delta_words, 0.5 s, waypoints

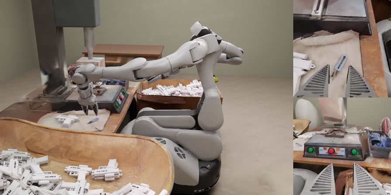R 22 629 2081, -88 48 -4, -4 1 100, 52. L -342 708 1653, 4 88 47, 99 1 -10, 51. Camera 777, 0 34 94, 100 0 0

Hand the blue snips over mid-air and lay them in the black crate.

R tipaway 0 close 1 L right 3 down 45 away 18 ccw 1 close 1
